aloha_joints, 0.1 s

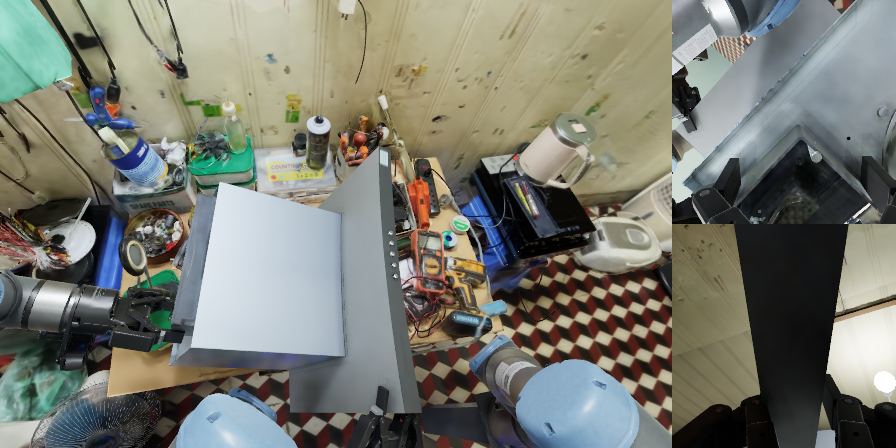R joints 29 -114 -95 -179 51 45, 119 13 376, 88 -29 37, 11 90 42, 38. L joints -40 -82 -106 -143 65 -60, 299 350 328, -17 -89 -43, 75 17 -64, 88. Camera 122 165 979, 46 -16 -87, -17 -98 9
[-0.693, -1.436, -1.853, -2.503, 1.127, -1.040, 1.00, 0.515, -1.986, -1.667, -3.129, 0.898, 0.781, 0.43]

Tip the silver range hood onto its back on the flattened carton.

[-0.701, -1.436, -1.851, -2.498, 1.106, -1.044, 1.00, 0.508, -1.985, -1.669, -3.137, 0.889, 0.787, 0.30]
